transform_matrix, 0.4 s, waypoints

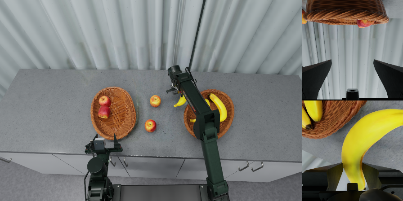R 549 -146 116, 46 -27 -84, -13 92 -36, 39. L 243 261 146, 99 4 -11, -4 100 -1, 84. Camera -93 22 976, 55 2 -84, 0 -100 -2
right matrix: -0.876 -0.131 0.465 0.549 -0.280 0.922 -0.267 -0.146 -0.394 -0.364 -0.844 0.116; gripper: 0.039
left matrix: -0.112 -0.044 0.993 0.243 -0.018 0.999 0.042 0.261 -0.994 -0.013 -0.112 0.146; gripper: 0.084

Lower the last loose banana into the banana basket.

right matrix: -0.929 0.259 0.266 0.460 0.121 0.889 -0.441 -0.228 -0.351 -0.377 -0.857 0.117; gripper: 0.000
left matrix: -0.368 0.031 0.929 0.262 -0.067 0.996 -0.060 0.216 -0.927 -0.084 -0.365 0.143
